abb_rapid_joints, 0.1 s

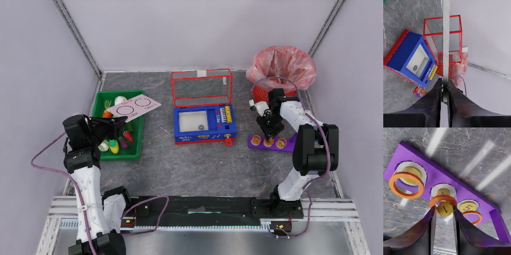R joints 1 99 67 -52 -3 -32, 298 -310 57, 9 6 -99, 54 -84 0, 21. L joints 21 43 47 -33 30 -74, 263 279 268, 88 -22 -42, 40 -11 91, 6. Camera -159 7 949, 49 3 -87, 1 -100 -3
T_ROB_R: MoveAbsJ [0.6,99.3,67.3,-51.9,-3.0,-32.1], vmax, fine, tool0;
T_ROB_R: g_MoveTo 21.0;
T_ROB_L: MoveAbsJ [20.7,43.1,47.2,-32.8,29.8,-73.6], vmax, fine, tool0;
T_ROB_L: g_MoveTo 5.8;

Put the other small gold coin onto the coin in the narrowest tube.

T_ROB_R: MoveAbsJ [0.7,97.8,67.0,-52.2,-3.6,-32.9], vmax, fine, tool0;
T_ROB_R: g_MoveTo 14.2;
T_ROB_L: g_MoveTo 0.0;
